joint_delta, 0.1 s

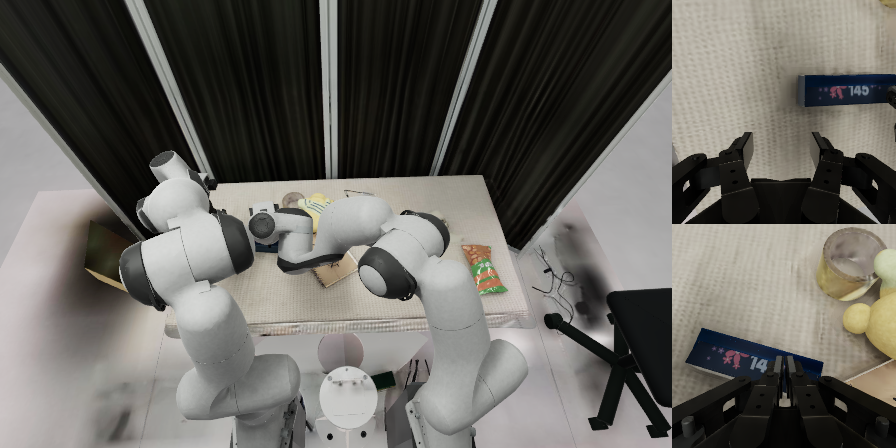R joints 31 40 16 -99 -58 151 34, 538 267 95, 48 9 -87, 19 -98 0, 4. L joints 9 15 14 -119 -16 128 -6, 525 441 151, -2 -18 -98, -9 -98 18, 51. Camera -160 47 1185, 56 0 -83, -1 -100 0

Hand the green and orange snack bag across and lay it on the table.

R405422600434667429341512
